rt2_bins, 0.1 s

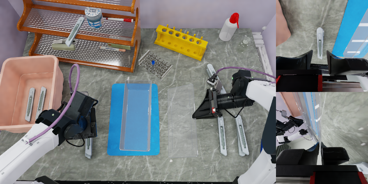R 287 -196 62, 3 86 -51, 0 -51 -86, 7. L 211 213 65, 34 3 -94, 10 -99 0, 54. Camera 14 -5 845, 42 3 -91, 2 -100 -3

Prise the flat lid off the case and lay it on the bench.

0 128 128 128 128 128 128 255 128 128 128 128 128 128 97
